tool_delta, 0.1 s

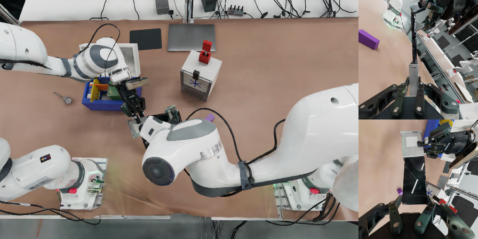R -20 652 213, 10 81 58, -26 -54 80, 72. L -192 746 246, 36 48 -80, -45 -66 -60, 25. Camera 933, -2 95 31, 100 2 0

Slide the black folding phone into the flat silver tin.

R517505508507499492459 L500500500500500500475
